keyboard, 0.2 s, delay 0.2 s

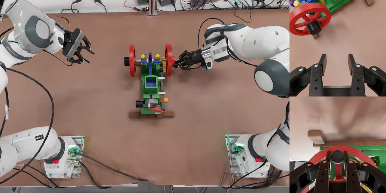R 169 971 549, -83 56 -4, 3 -3 -100, 24. L -295 742 467, 42 91 0, -46 21 -86, 43. Camera 1042, -3 94 33, 100 3 0

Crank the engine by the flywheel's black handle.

R> r16 s16 x24 L> x1
